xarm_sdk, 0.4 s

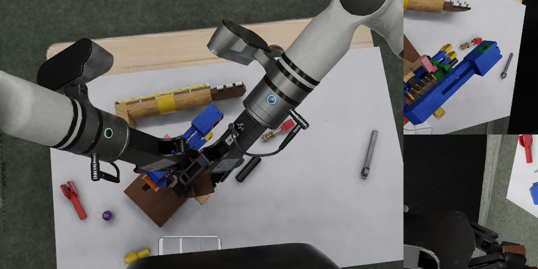R 199 15 376, -55 66 -51, 8 -57 -82, 62. L 230 28 373, -18 -59 -79, 11 -81 58, 7. Camera 147 14 1018, 19 -2 -98, -11 -99 0
right.set_servo_cartesian([199.0, 14.8, 376.2, -122.0, 14.7, 30.5])
right.set_gripper_position(842)
left.set_servo_cartesian([230.2, 27.8, 373.3, 143.9, 12.2, -1.3])
left.set_gripper_position(100)

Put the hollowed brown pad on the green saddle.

right.set_servo_cartesian([205.1, -18.9, 389.9, -121.8, 14.1, 28.1])
right.set_gripper_position(849)
left.set_servo_cartesian([230.1, 27.7, 373.4, 143.9, 12.2, -1.2])
left.set_gripper_position(0)
